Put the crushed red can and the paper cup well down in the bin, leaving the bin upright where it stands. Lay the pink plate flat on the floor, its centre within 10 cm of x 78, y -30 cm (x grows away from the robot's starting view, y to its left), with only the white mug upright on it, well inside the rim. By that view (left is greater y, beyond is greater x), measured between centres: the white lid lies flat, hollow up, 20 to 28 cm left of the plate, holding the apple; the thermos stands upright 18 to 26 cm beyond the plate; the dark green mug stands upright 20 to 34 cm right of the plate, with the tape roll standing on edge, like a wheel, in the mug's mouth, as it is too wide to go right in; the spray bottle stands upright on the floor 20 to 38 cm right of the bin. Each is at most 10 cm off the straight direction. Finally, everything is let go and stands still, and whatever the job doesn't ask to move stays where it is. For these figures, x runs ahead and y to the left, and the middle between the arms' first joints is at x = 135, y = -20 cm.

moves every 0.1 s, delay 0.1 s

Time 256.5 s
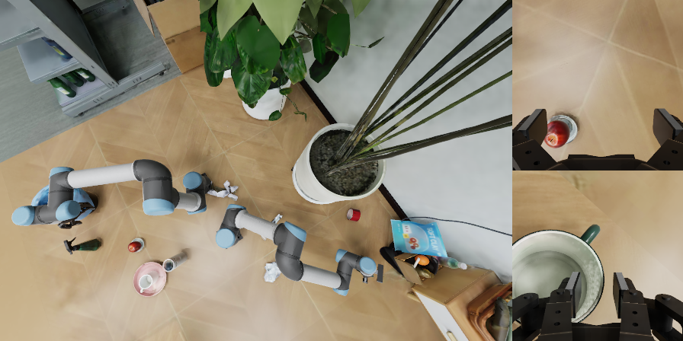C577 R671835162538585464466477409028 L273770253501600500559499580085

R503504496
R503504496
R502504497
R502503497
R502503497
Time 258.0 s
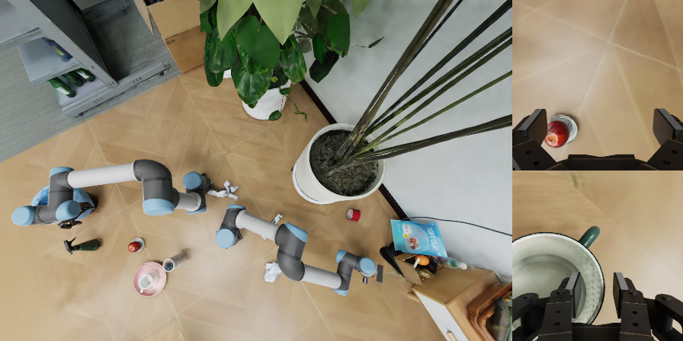C577 R673838160538585464466477409028 L273770253501600500559499580085

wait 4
R500500499500500500472
R500500499500500500472
R500500499500500500472
hold
R500500500500500500482
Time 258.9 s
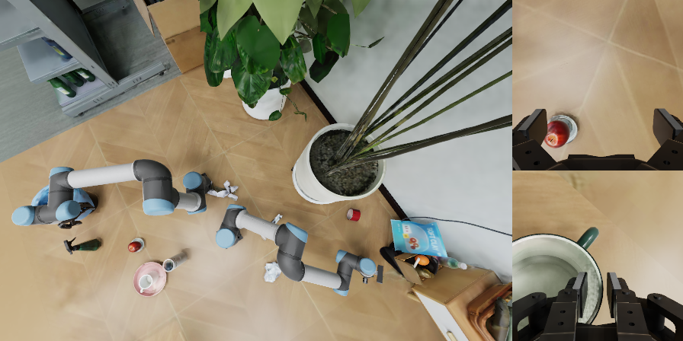C577 R673838160538585464466477409011 L273770253501600500559499580085

R500500500500500500489
R500500500500500500489
R500500500500500500489
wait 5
R500499500
R500495500
R500492500
R500484500
R500476500
R500464500
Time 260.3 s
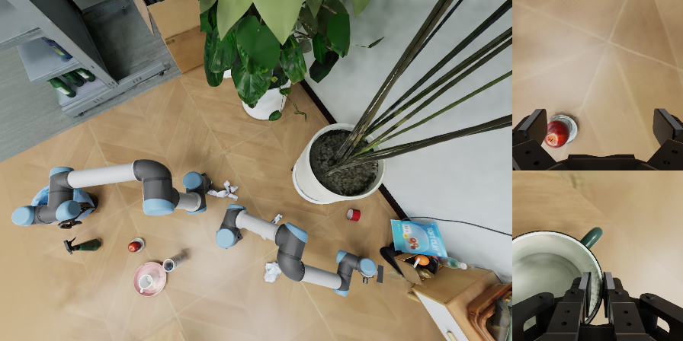C577 R673837160538585464466477409011 L273770253501600500559499580085

R500454500
R500459500
R501467500
R501477500
R501483500
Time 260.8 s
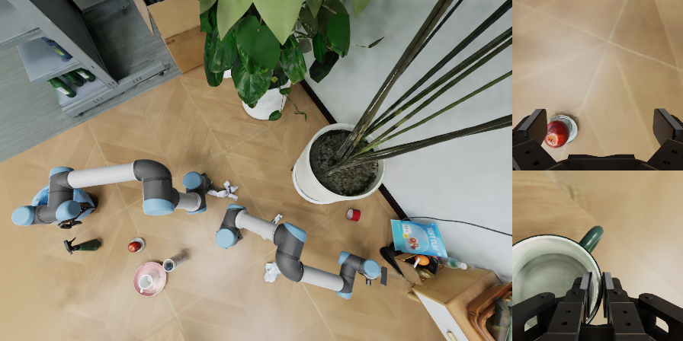C577 R673829160537586464466477409009 L273770253501600500559499580085

R501487500
R501489500
R500490500
R500490500
R500491500
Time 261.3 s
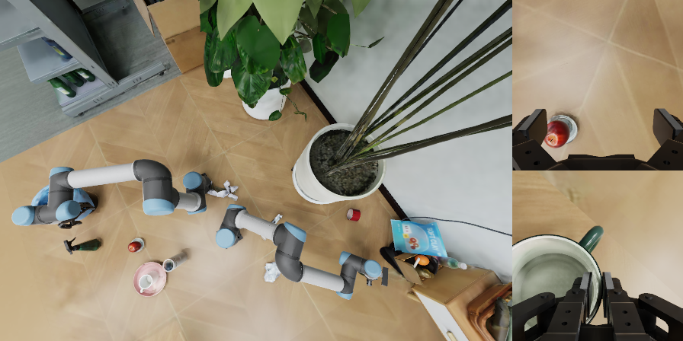C577 R673827160538585464466477409009 L273770253501600500559499580085

R500492500
R500494500
R500495500
R500497500
hold
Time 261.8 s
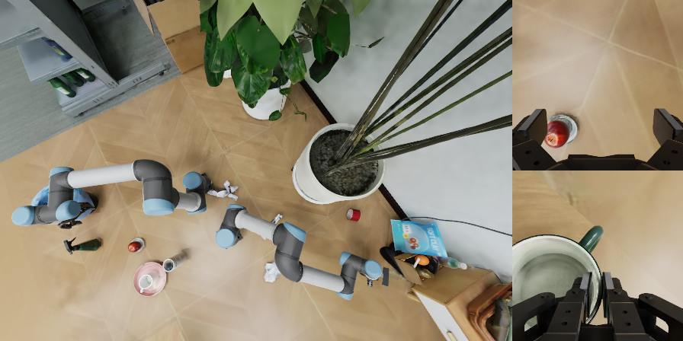C577 R673826160538585464466477409009 L273770253501600500559499580085

hold
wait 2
R498501495500501500491
R492500480500503500491
R481500456500507500491
R466498426500511500491
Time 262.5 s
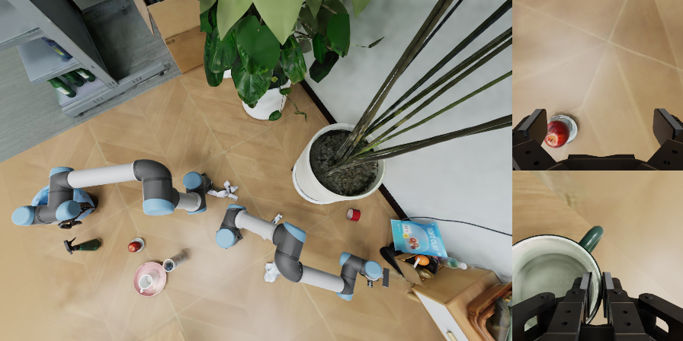C577 R672825157538585464465477409009 L273770253501600500559499580085

R449497395500516500491
R428496367500521500491
R438496390500518500491
R420496373500521500491
R438497407500516500491
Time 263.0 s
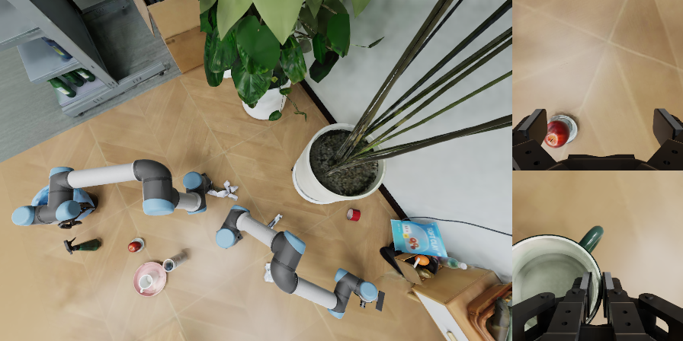C577 R655824125531585458449477417009 L273770253501600500559499580085

R414496385500520500491
R432497412500516500491
R400496386500522500491
R420497412500517500491
R384496388500523500491
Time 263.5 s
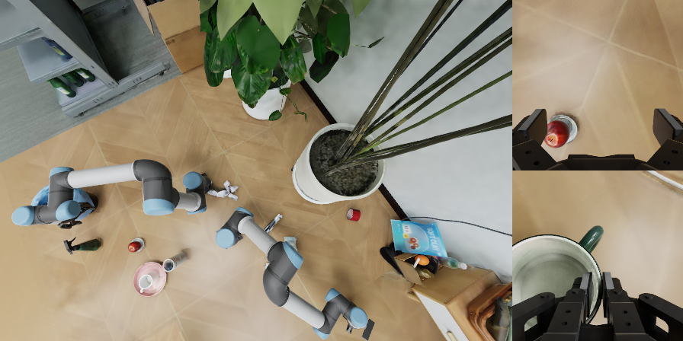C577 R631823094522585453434477428009 L273770253501600500559499580085

R408497414500518500491
R369496393500525500491
R396497419500519500491
R354496402500526500491
R384497427499520500491
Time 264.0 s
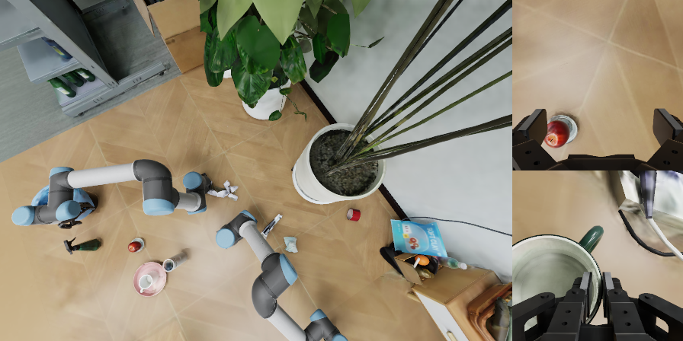C577 R598822065511585449420477444009 L273770253501600500559499580085

R412498447499515500491
R375498437499521500491
R402499452500517500491
R346498438500525500491
R376498452500520500491
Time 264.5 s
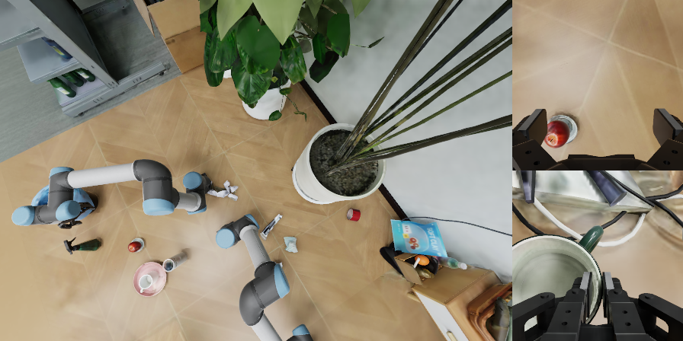C577 R564821046501585448411477461009 L273770253501600500559499580085

R404499466500516500491
R365498463500522500491
R393499473500517500491
R338499471500526501491
R369499479500521501491
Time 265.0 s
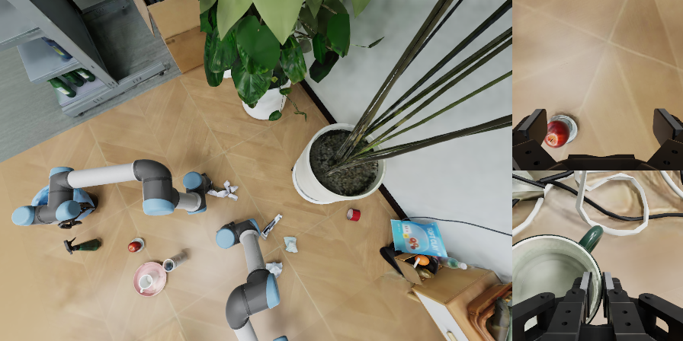C577 R526821035490585449405477481009 L273770253501600500559499580085

R325499485500528501491
R364499492500522500491
R398500497500516500491
R366500506500522500491
R396500507500517500491
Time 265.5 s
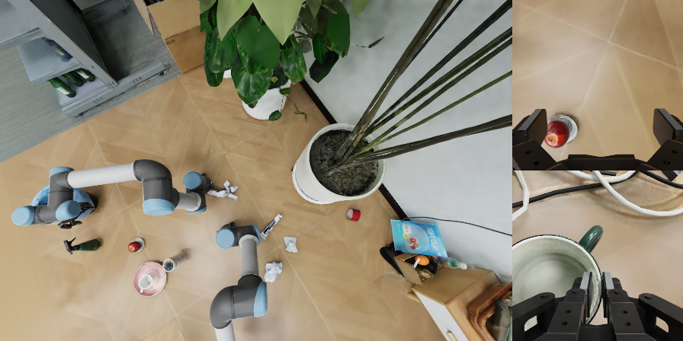C577 R485820031478585453403477503009 L273770253501600500559499580085

R348500520500525500491
R380500519500520500491
R345501536500527500491
R381501531500521500491
R354502549500527500491
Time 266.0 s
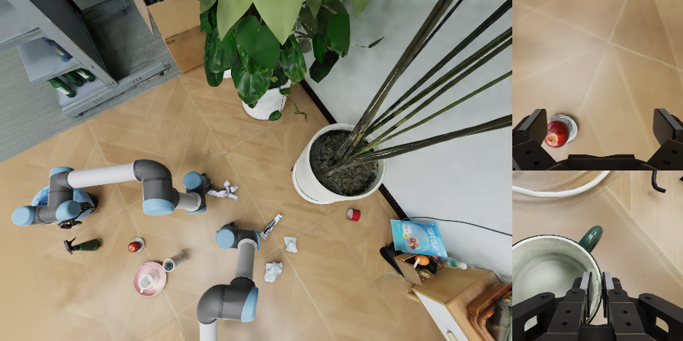C577 R444820037468585459406477525009 L273770253501600500559499580085

R389502540500521500491
R367502558500526500491
R400502547500519500491
R382502565500524501491
R411502552500518501491
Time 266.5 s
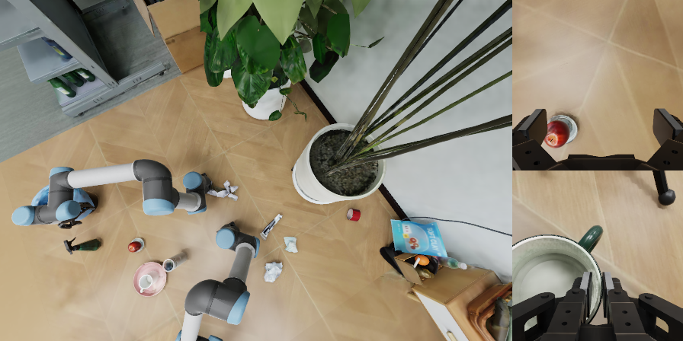C577 R408821051459585468415477547009 L273770253501600500559499580085

R397502569500522501491
R390503583500525500491
R412503569500521500491
R411503579500522500491
R417503582500522500491
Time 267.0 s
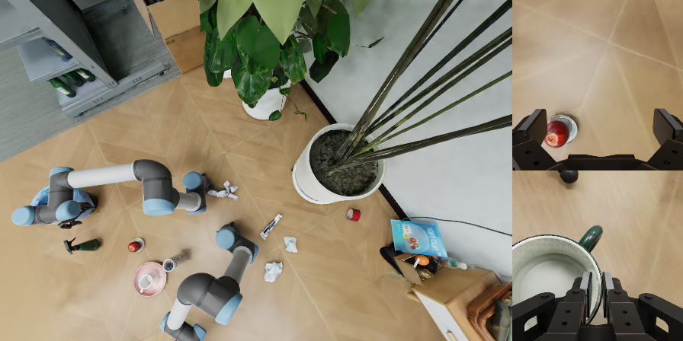C577 R378821072453585478428477565009 L273770253501600500559499580085

R421503585500522500491
R430503581500521500491
R443503570500518500491
R460503553500513500491
R475502535500508500491
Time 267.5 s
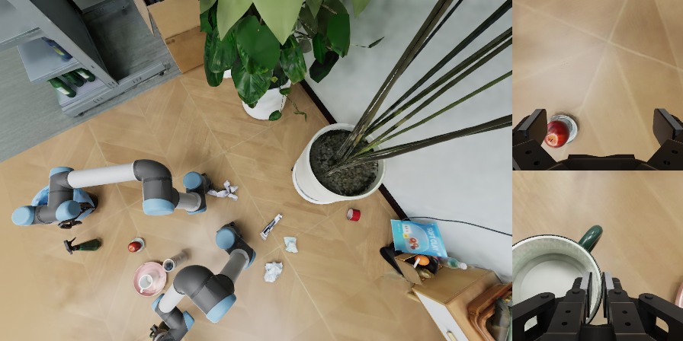C577 R357822096449585488442477578009 L273770253501600500559499580085

R486502520500505500491
R493502510
R496501505
R498501502
R499501501
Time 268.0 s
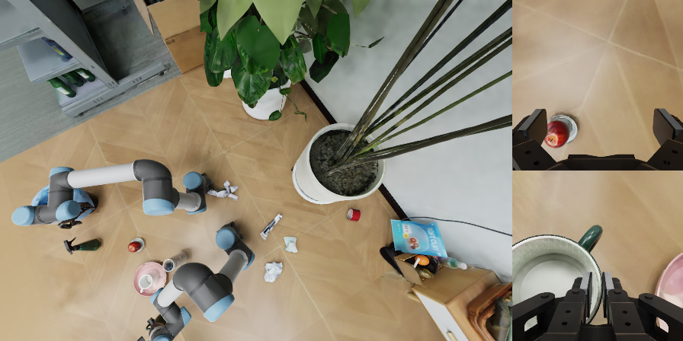C577 R354822100449585490446477581009 L273770253501600500559499580085

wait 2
R499517500
R499546500
R500561501
R501554501
R501540501
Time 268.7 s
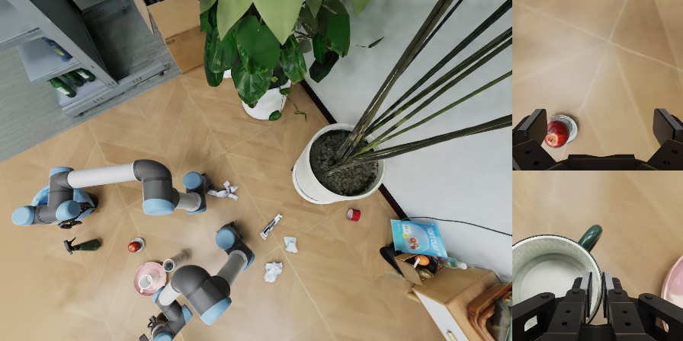C577 R353831100448585490446477581009 L273770253501600500559499580085

R501524501
R501514501
R501508501
R501506501
R501505501
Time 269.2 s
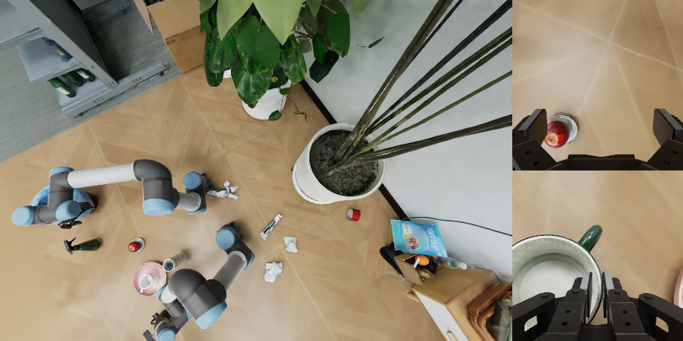C577 R353836100448585490446477581009 L273770253501600500559499580085

R501505501
R501505501
R501505501
R501505501
R501505501501500500516
R501505501501500500516
R501505501501500500516
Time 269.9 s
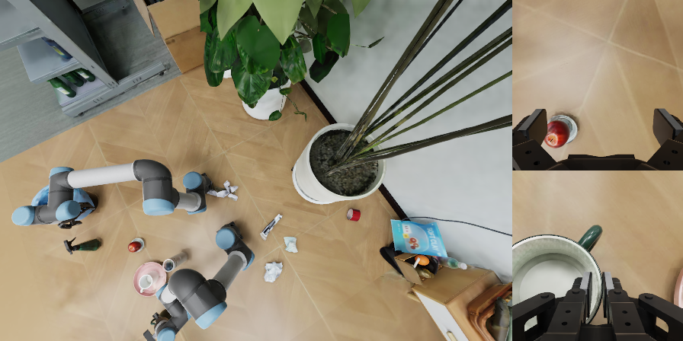C577 R353836101448585490446477581009 L273770253501600500559499580085

R501505500501500499516
R502504500501500499512
R502503500
R501502499
R501501499
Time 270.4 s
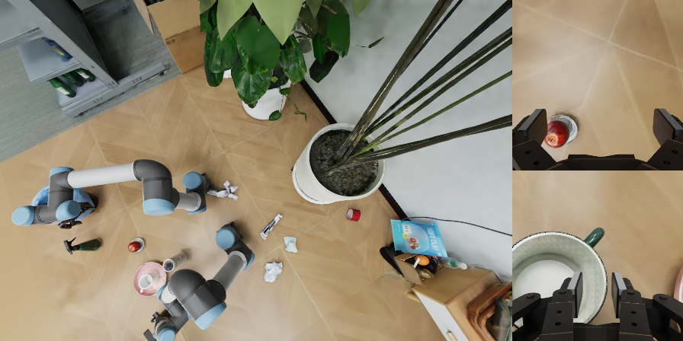C577 R353837101448585491447476581025 L273770253501600500559499580085

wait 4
R510485500
R519469502
R523451504499499500540
R525438505499499500540
R530434503499498500540
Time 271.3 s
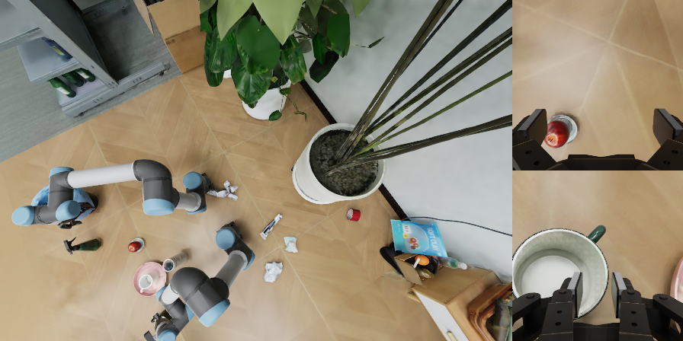C577 R357830101449585490446477581025 L273770253501600500559499580085

R535433501500497500540
R543437498500495500540
R549440495500493501536
R539455496499494501521
R528469497499496501520
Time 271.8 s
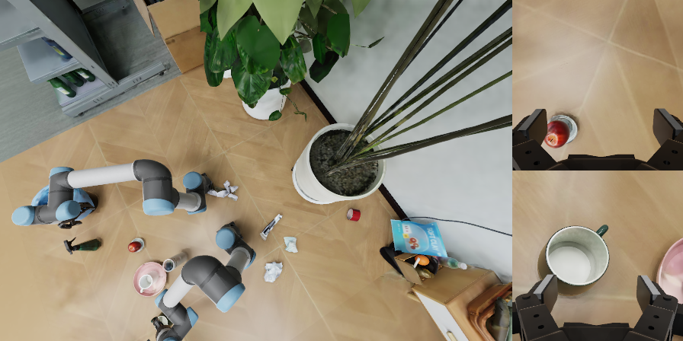C577 R369812101449585488442477578071 L273770253501600500559499580085

R516481498499498501514
R508490500
R504494500
R502496500
R501497500
